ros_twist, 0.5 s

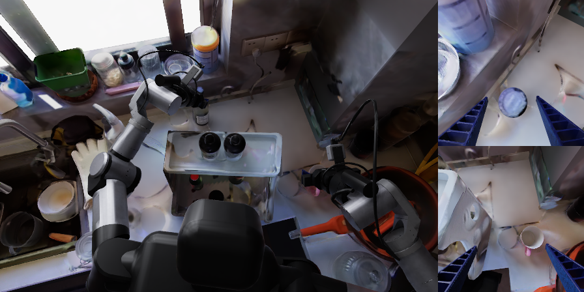R 347 -318 315, 59 16 -79, 24 -97 -1, 103. L 636 106 212, 57 -36 -74, -53 -85 0, 75. Camera 29 -17 1215, 37 2 -93, 10 -99 2

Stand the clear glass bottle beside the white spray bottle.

right_twist: {linear: {x: 0.000, y: 0.000, z: 0.000}, angular: {x: 0.00, y: 0.00, z: 0.00}}
right_gripper: {position: 0.103}
left_twist: {linear: {x: 0.000, y: -0.002, z: -0.003}, angular: {x: 0.00, y: 0.01, z: 0.00}}
left_gripper: {position: 0.035}
